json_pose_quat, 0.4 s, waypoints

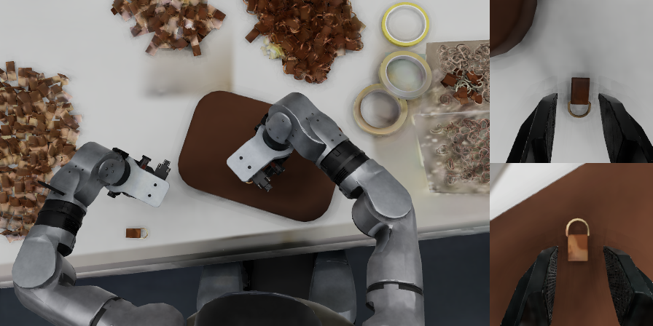R 258 33 56, -35 36 -87, 73 68 -1, 34. L 226 241 25, -10 -20 -97, -90 43 1, 32. Camera 151 -13 872, 14 8 -99, 2 -100 -8
{"right": {"position": [0.258, 0.033, 0.056], "rotation": [0.239, -0.387, -0.885, -0.099], "gripper": 0.034}, "left": {"position": [0.226, 0.241, 0.025], "rotation": [0.099, 0.532, -0.839, 0.058], "gripper": 0.032}}

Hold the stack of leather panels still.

{"right": {"position": [0.259, 0.033, 0.057], "rotation": [0.239, -0.387, -0.885, -0.100], "gripper": 0.033}, "left": {"position": [0.226, 0.243, 0.026], "rotation": [0.098, 0.533, -0.839, 0.055], "gripper": 0.033}}
